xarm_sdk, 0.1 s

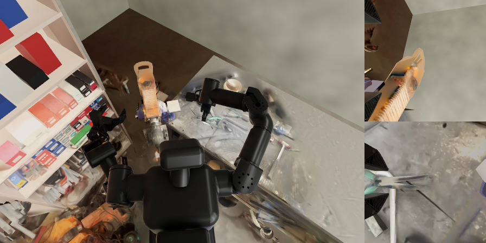R 484 -179 43, -1 -2 -100, 94 -35 0, 38. L 483 334 216, 93 -27 -26, -28 -96 -1, 103. Camera -160 1 1185, 48 -3 -88, -5 -100 0
right.set_servo_cartesian([484.0, -179.0, 43.3, -179.9, 1.6, 69.7])
right.set_gripper_position(314)
left.set_servo_cartesian([482.6, 333.7, 215.9, -178.3, -74.9, -17.9])
left.set_gripper_position(850)

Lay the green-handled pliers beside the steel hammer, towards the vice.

right.set_servo_cartesian([482.7, -178.8, 26.6, -179.9, 1.6, 69.8])
right.set_gripper_position(318)
